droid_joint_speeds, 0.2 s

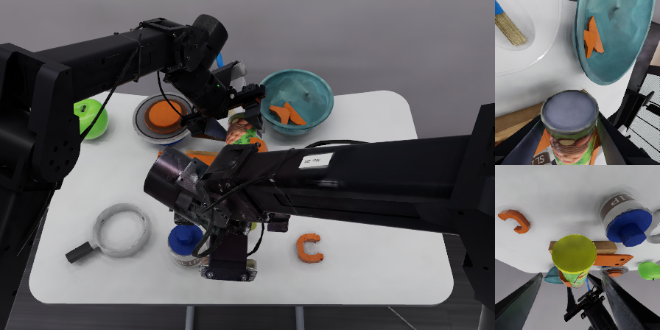R joints 61 110 72 -40 27 -118, 258 -3 124, 45 -5 -89, 8 100 -1, 87. L joints -27 142 117 -51 27 -26, 432 -13 77, -6 -52 -85, -5 -85 53, 67. Camera -33 -27 708, 53 1 -85, 0 -100 -1

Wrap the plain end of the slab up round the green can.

[-0.14, 0.18, -0.09, 0.37, 0.00, -0.19, 0.00, 0.00, 0.00, 0.00, 0.00, 0.00, 0.00, 0.44]
